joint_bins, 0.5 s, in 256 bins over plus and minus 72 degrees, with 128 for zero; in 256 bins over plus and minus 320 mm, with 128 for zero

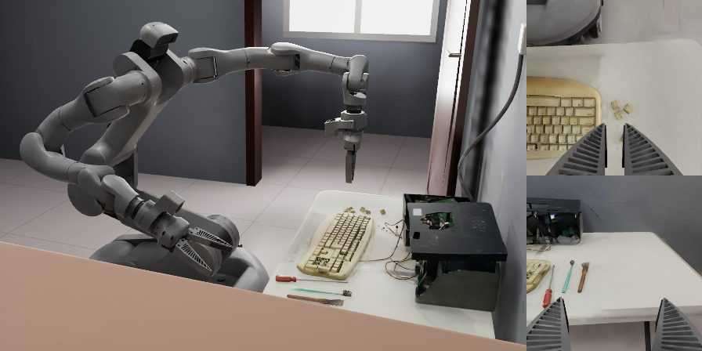R joints -115 3 31 -154 19 -26 18, 345 -358 132, 90 0 -43, 0 -100 0, 119. L joints -47 46 106 -56 24 -79 -56, 542 336 138, 0 0 -100, 0 100 0, 21. Base. Camera 886 -1533 831, -32 88 -34, 94 34 0

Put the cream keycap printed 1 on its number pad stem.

128 128 128 128 128 128 128 253 128 128 128 128 128 128 128 43 137 125 128
